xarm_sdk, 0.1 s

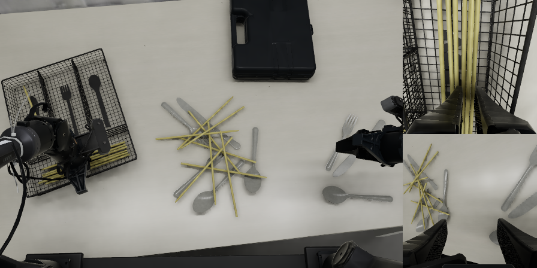R 234 -331 145, 24 49 -83, -5 -85 -52, 59. L 247 258 24, 2 0 -100, -94 -33 -2, 14. Camera -2 0 849, 37 -3 -93, -3 -100 2
right.set_servo_cartesian([234.5, -331.3, 144.9, -148.1, -10.6, -9.8])
right.set_gripper_position(502)
left.set_servo_cartesian([247.1, 257.7, 24.4, -179.1, -0.5, -70.5])
left.set_gripper_position(121)

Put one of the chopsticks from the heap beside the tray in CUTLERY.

right.set_servo_cartesian([234.6, -331.2, 145.1, -148.1, -10.6, -9.8])
right.set_gripper_position(507)
left.set_servo_cartesian([245.8, 257.7, 35.8, -179.4, -0.3, -70.4])
left.set_gripper_position(122)
